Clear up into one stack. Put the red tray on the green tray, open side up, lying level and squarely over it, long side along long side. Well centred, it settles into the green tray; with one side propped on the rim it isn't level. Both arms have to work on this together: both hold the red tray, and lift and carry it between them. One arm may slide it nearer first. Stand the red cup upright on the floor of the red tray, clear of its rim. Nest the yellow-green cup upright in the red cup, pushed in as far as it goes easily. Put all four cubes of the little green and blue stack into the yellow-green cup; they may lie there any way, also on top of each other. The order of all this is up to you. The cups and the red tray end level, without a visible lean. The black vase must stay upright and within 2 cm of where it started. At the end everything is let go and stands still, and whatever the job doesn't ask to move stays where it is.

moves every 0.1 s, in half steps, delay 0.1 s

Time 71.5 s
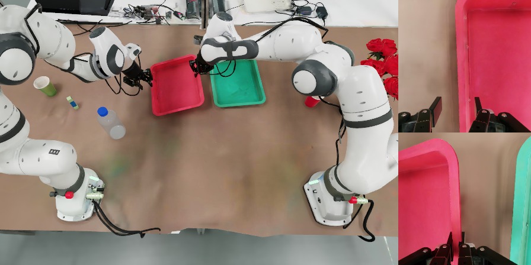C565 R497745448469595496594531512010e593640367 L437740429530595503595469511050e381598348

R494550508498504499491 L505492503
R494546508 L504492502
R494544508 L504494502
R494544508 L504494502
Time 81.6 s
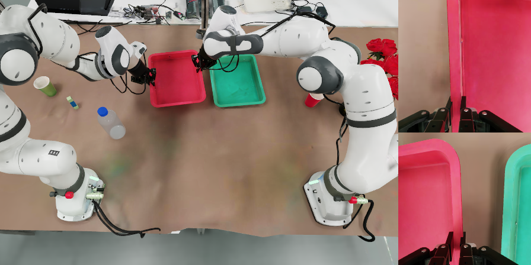C565 R501737450469595498594531512013e596635366 L445737431531595506594468511013e383599349

R590482493496502498490 L589482500
R594492493 L593492504
R584498495 L582500507495500502490
R591500499 L588504513
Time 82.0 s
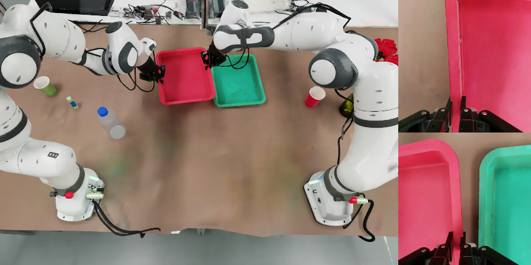C565 R511733450469595496594531511013e602628365 L455733430531595507594468510013e385599348

R596500503502504501490 L593506518
R584502504 L581506518
R590500505 L587506519495500502490
R595500505 L592506519
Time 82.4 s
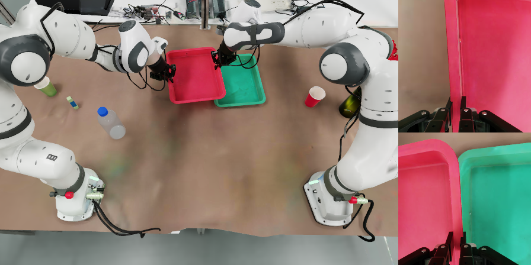C565 R524733451469595495595531510013e608623364 L468733431532595506594468509013e389602352

R581498505 L578504519
R588498506 L584504520
R591498508 L589506520495500504490
R579498508 L578506519
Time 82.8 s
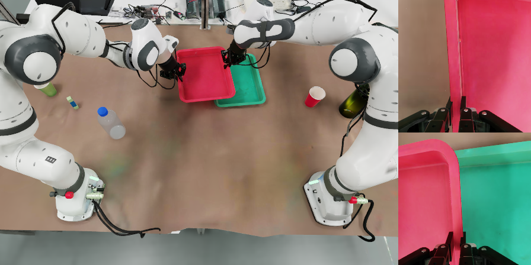C565 R536733452469595495595531509013e613619363 L480733433532594505594467508013e393605356

R587498508504502500490 L584506520
R590498509 L588508522
R579498508 L577508521
R586498509 L584508522
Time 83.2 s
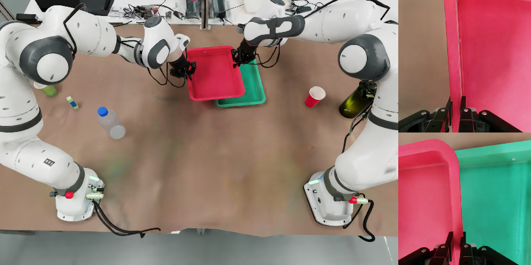C565 R548733453469595495595531508013e618616362 L491732434532595504594467508013e398610359

R590498509 L588508522
R578498510 L577508521
R586500509504502500490 L584510522498498504490
R586502509 L585514523
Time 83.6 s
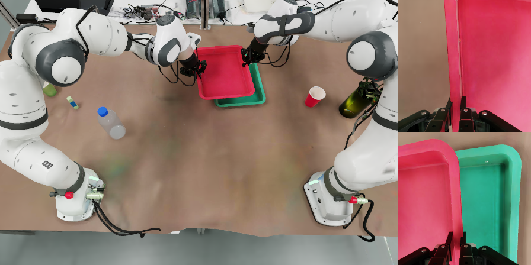C565 R560733454469595495595531507013e623614361 L503732436533594504594467507013e404615362

R578504510 L576514522
R572510509 L570522521
R561514510 L559526520497498505490
R552518509 L550530520499498506490
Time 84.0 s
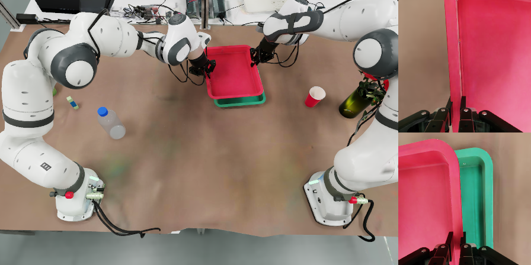C565 R570735455469595495595531507013e626613361 L513733437533594503594467506012e409620364

R543516509506500501490 L542528518499496506490
R532512508506500501490 L532526517499496506490
R520514509506498501490 L521526516499496506490
R511516508506498501490 L510528515499496506490
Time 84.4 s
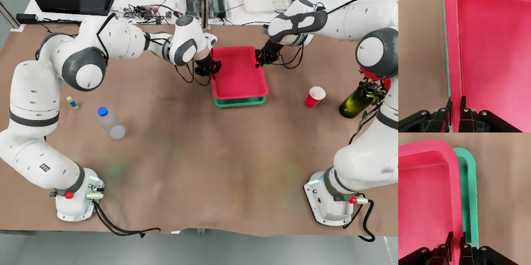C565 R576737455469595495595531506013e628613361 L519736438533594503594467505012e413625366

R505518507506498501490 L506530514499494506490
R502520508 L502532513499494506490
R500524509 L502534513499494506490
R500520509 L502530513501494507490
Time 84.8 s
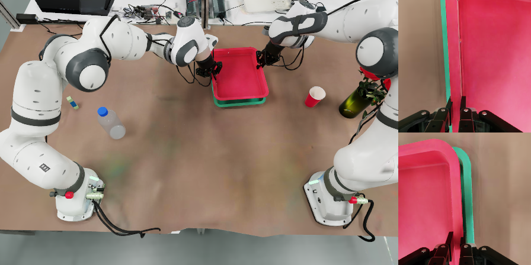C565 R577739455469595496595531505013e629613361 L520738438533594502594467506012e414627367

R499514511 L502526513501494507490
R499508511 L502520513502494505490
R499504511 L501516512502496505490
R499504511 L501516512502496505490
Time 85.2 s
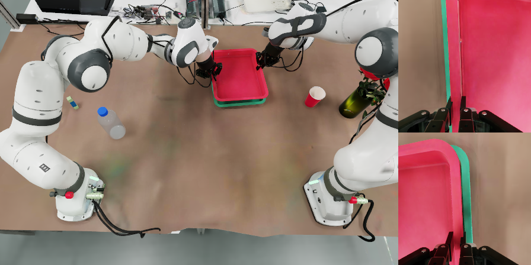C565 R577741455469595496595531506013e629614362 L520739438533594502594467506012e414628367

R499504511 L501516512502496505490
R500504509 L501516512502496505490
R500504509 L502516510502496505490
R500504509 L502516510502496505490
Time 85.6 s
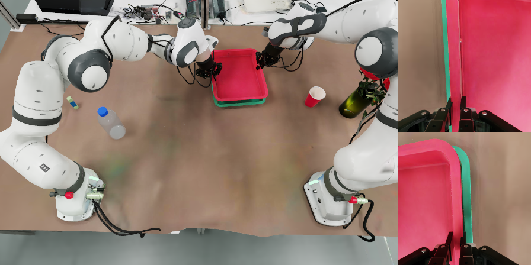C565 R577741455469595496595531506013e629614362 L520739438533594502594467506012e414628367

R499504506 L502514510502496505490
R499502506 L500514509500496504490
R497502505 L501514507500496504490
R497502505 L499512506500496504490
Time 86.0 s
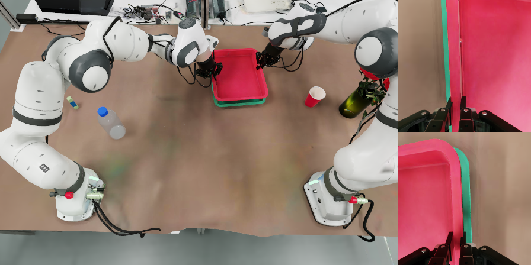C565 R578741456469595497595531506013e629614362 L520740439533595503594467506012e415629367

R498500504 L499512506500496504490
R498500504 L499512506
R498500504 L499512506
R498500504 L499512506
R498500504 L499512506
L498510504
R496498500 L498508504
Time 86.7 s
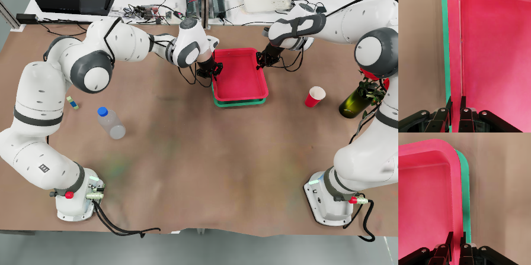C565 R578741456469595498595531507013e629614362 L520740439532595503595468507012e416629367

R496498500 L496506503
R494496499 L496506503
R494496499 L496506503
R494496499 L496506503
R494496499 L496506503
R494496499 L496506503
R494504499 L496512503
R494512499 L496518503
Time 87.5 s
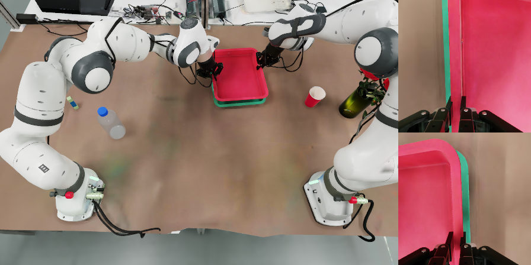C565 R578741457469595498595531507013e629614362 L520741440531595503595469507013e416630368

R496518500 L496522503
R495516502 L497518501
R494516503501500498490 L496516503
R495514504 L498516504501498498490
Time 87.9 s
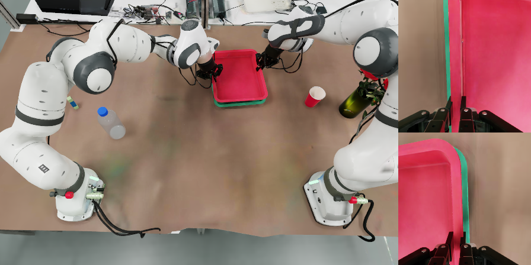C565 R578744456469595497595531507013e629615363 L520743439530595503595470507013e416631368

R494516506 L497516505
R496514507 L499514506
R498510508 L502510505
R498506508 L502506505
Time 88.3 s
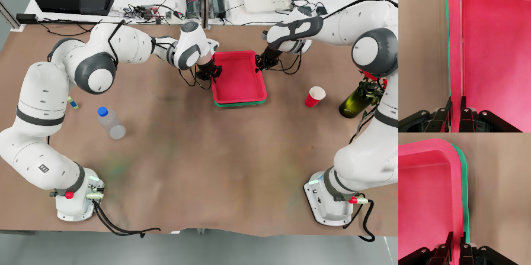C565 R577746456469595497595531507013e628616364 L520745439530595502595470508013e417632368

R500502509 L502502505
R500500509 L502500505
R500500509 L502500505
R501500507 L502500505
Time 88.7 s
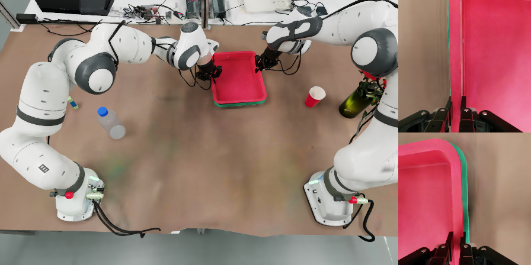C565 R577746456469595497595531507013e628616364 L519746439530595502595470508013e417632369

R502500505 L503500504
L504500502
hold
hold
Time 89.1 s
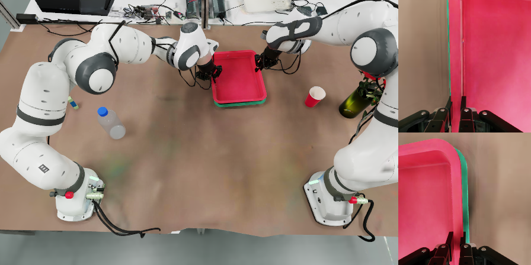C565 R577746457469595498595531507013e628616364 L520746440530595503595470508013e417633369

hold
hold
L501496498
L501496498
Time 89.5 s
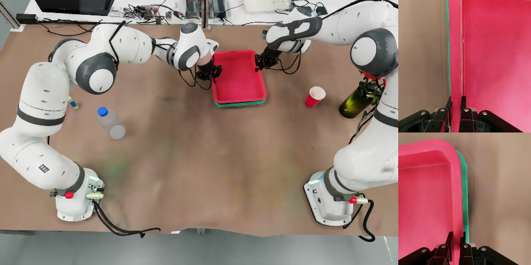C565 R577746457469595498595531507013e628616364 L520746440530595503595469508013e417633369

L501496498
R499502497 L501496498
R499502497 L501496498
R499502497 L501494498
L501494498
L501494498
L501494498
L501494498
L501494498
L501494498
